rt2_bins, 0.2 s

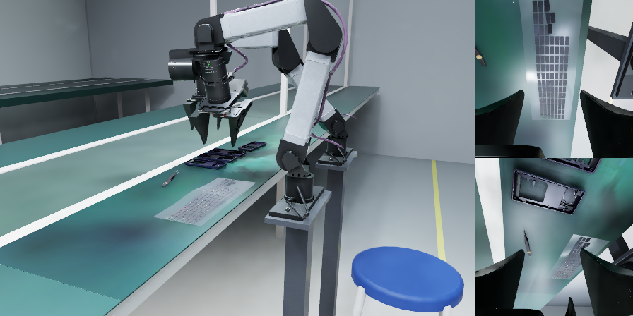R 347 37 131, -2 -1 -100, -96 -28 3, 75. L 202 236 141, 0 -35 -94, -100 0 0, 74. Camera -227 1099 348, 39 -88 -26, -91 -40 0

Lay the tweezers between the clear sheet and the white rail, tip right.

0 129 128 128 127 129 128 36 128 128 128 128 128 128 35
